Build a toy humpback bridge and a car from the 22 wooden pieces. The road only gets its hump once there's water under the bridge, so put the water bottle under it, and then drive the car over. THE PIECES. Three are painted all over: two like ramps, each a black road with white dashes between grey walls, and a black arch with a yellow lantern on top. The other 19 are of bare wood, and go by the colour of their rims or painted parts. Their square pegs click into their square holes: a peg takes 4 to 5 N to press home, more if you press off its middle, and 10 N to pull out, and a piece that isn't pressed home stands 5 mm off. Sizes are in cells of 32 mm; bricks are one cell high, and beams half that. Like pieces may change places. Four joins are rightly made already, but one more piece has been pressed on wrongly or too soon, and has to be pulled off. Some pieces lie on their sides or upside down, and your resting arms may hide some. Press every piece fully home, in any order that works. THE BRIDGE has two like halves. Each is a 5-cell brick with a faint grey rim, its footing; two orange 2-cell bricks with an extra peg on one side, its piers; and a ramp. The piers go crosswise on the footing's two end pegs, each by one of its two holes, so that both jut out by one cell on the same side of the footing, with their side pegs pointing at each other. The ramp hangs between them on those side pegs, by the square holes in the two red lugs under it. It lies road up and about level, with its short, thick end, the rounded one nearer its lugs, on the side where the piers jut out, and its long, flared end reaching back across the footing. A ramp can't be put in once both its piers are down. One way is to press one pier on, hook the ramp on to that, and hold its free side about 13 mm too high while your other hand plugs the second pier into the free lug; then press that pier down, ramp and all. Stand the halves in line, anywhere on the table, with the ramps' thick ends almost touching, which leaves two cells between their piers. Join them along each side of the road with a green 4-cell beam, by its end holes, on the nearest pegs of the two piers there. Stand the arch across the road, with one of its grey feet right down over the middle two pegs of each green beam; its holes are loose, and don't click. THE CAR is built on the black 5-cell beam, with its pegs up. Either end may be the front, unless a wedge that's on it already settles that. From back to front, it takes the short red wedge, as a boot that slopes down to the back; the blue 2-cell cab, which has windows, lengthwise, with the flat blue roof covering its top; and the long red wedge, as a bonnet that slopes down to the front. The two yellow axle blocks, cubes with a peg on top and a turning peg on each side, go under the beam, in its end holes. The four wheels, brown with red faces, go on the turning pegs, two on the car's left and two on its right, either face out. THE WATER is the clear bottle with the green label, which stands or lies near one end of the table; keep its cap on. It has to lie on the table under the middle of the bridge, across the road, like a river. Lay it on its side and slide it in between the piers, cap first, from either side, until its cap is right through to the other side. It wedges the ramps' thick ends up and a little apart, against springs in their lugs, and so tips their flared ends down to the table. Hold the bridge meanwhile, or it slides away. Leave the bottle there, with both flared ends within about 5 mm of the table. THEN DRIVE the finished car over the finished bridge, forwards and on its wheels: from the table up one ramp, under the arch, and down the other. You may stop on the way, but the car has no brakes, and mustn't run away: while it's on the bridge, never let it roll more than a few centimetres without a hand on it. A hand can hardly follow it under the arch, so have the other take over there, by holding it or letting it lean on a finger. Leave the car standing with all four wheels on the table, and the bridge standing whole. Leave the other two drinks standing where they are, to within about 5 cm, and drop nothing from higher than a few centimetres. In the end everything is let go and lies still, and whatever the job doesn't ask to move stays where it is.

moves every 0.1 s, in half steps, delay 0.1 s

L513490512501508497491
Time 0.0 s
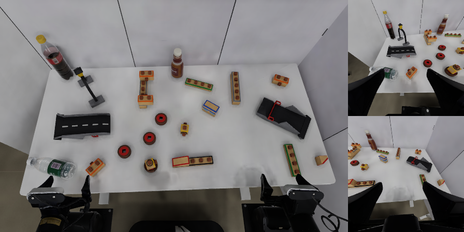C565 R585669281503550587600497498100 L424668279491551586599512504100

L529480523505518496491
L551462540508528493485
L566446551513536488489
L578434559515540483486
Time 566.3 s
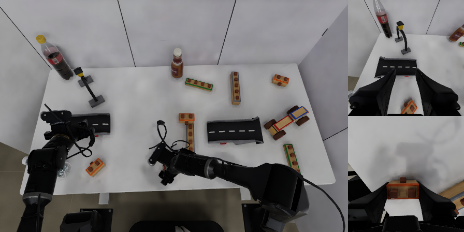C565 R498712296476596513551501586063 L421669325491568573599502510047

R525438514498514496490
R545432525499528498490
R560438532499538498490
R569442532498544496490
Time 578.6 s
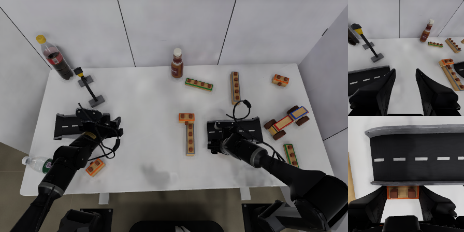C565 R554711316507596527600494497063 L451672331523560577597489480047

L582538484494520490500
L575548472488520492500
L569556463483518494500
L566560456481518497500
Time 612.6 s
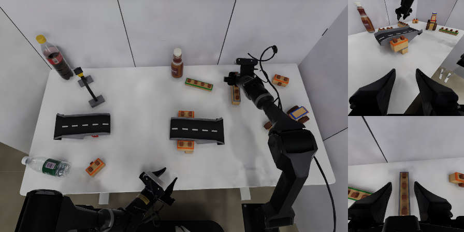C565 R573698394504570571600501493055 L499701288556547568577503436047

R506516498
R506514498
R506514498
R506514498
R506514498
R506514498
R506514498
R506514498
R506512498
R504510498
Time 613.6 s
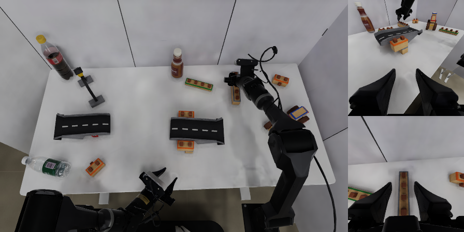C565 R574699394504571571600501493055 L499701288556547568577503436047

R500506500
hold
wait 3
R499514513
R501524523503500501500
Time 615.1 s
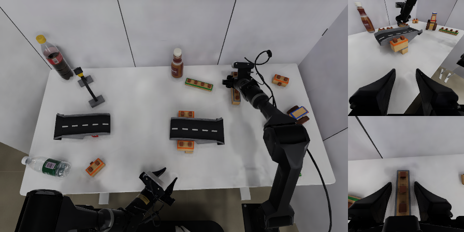C565 R574709398504571570600501494055 L499701288556547568577503436047

R502502516
R502500514
R503494512
R502488510
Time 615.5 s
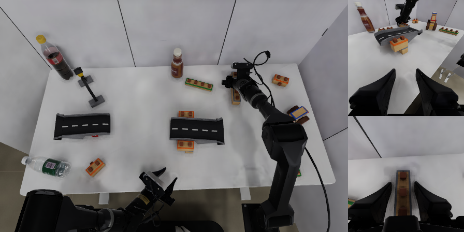C565 R574711399504571570600500494055 L499701288556547568577503436047

R502486510
R502486510
R501488508
R501488508
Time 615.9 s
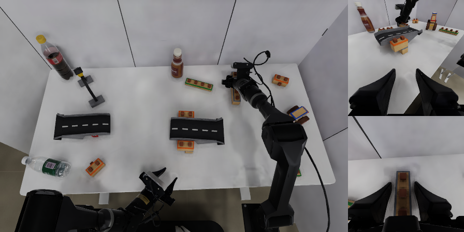C565 R574711399504571570600501494055 L499701288556547568577503436047

R501488508
R501488508
R500488506
R500488506
R502492506
R502492504
R502492504
R502492504
R502492504
R502492504
R502492504
R502492504
R500492504
R500492504
R499494503
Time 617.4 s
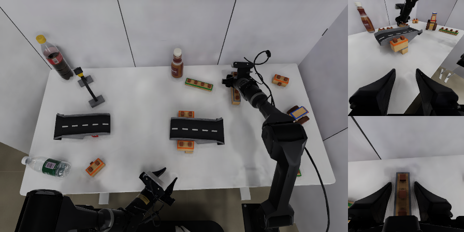C565 R574710400504571571600501494055 L499701288556547568577503436047

R501496502
hold
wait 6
R498498501500500500465
R498498501500500500465
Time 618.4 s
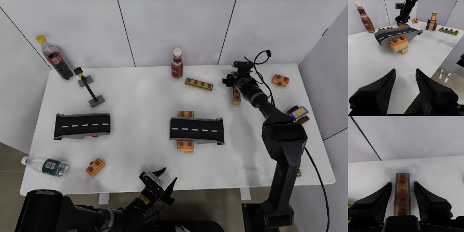C565 R575710400504570571600501494048 L499701288556547568577503436047

R500500500500500500479
R499500498500500500489
R499500498500500500489
R499500498500500500489
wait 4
R497476499 L500494522493494494500
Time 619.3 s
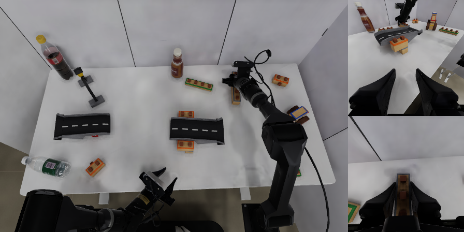C565 R575709400504570571600501494032 L499701288556547568577503436047

R497450497497500499490 L501490540485490489500
R476434499497500497490 L497480562481486484500
R453422502497498499490 L499470572481484480500
R441428503497496499490 L497466572483486479500
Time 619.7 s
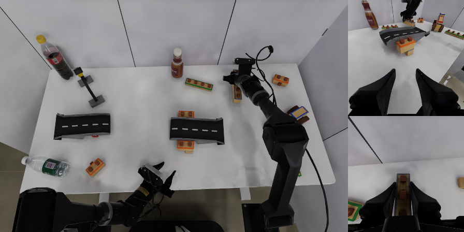C565 R574704400505571570600500492032 L498700296552550569581496441047

R433434495496494500490 L488464572486486482500
R433436490494496500490 L479462569487486484500
R432434487494496500490 L473458571490486485500
R450450488 L482466551493492488500
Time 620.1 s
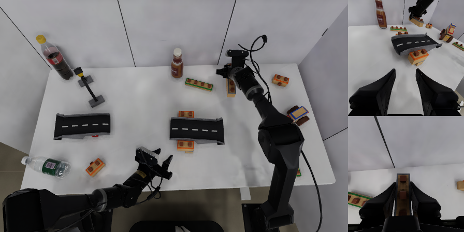C565 R564694401504573569600500494032 L494696308549552570586484451047

R448454484496496502490 L476468547496492491500
R442454480496496502490 L467466550496490491500
R437446478494496502490 L455460559496486491500
R447454481497496503490 L467466546497490493500
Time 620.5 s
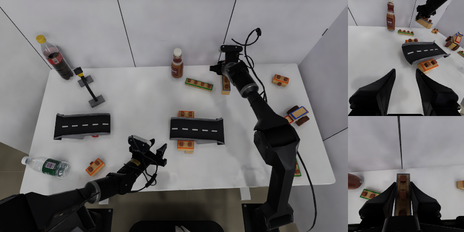C565 R556688399503574567600500495032 L488692317546552572588479458047

R442466478497496503490 L463466541498492494500
R436480474 L452464541498490496500
R425480470497496503490 L442460548500486496500
R441484477 L459466536501490497500
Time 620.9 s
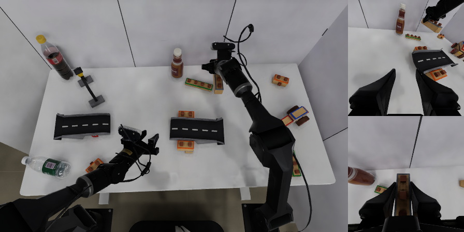C565 R547683396501575566600501497032 L480689324542553574591476465047

R441488477 L458460534507488497500
R436494474502496499490 L451452539512486497500
R428496471 L442444548516484498500
R440498475 L459454536513488499500
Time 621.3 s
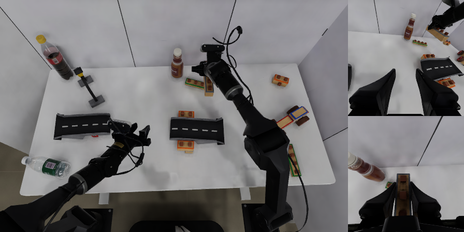C565 R536682393499575566600502499032 L472684330536550578593476472047

R441500472500496500490 L457452533513488499500
R438502469 L446448533514486498500
R432504465501498502490 L433442538517482500500
R445504471 L451452529514486498500
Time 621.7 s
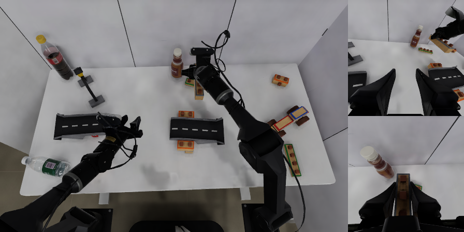C565 R526681389497574567600504501032 L464679336529545584595478479047

R441504468502496499490 L477478507502496499500
R437506463 L493500492489502500500
R431508457502496499490 L498512486483506500500
R423508449 L506522478479508502500
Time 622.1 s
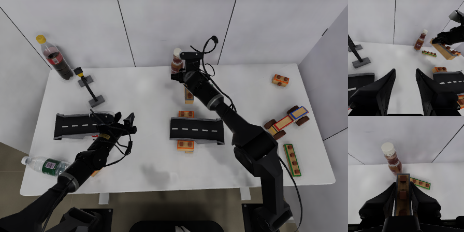C565 R516680384495572569600505502032 L459678337526547584596479482047

R422506447503496501490 L510526472477510501500
R427506448503496501490 L512530467475512502500
R431506446504496500490 L508526467477510501500
R432506445504496498490 L502520469477508501500
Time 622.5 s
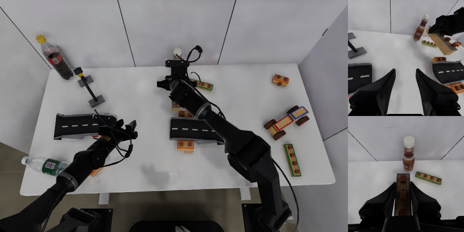C565 R503680376491570570600508505032 L461684332530559575595477479047

R434506445504496498490 L499516472478506500500
R437512446 L474492493492496501500
R441520446499500498490 L448470517506486504500
R444524447 L429452533514480503500
